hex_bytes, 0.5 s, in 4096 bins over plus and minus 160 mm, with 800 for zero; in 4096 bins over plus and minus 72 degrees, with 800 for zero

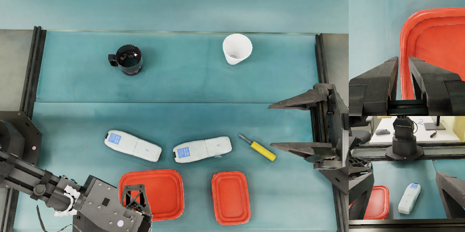R 186 544 147, -100 1 4, 4 0 100, 67. L -83 775 -25, -3 100 -1, -6 1 100, 10. Camera 835, 0 96 29, 100 0 0

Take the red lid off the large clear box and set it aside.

8008008008008008000007F97FB7EC8027F4800FFF
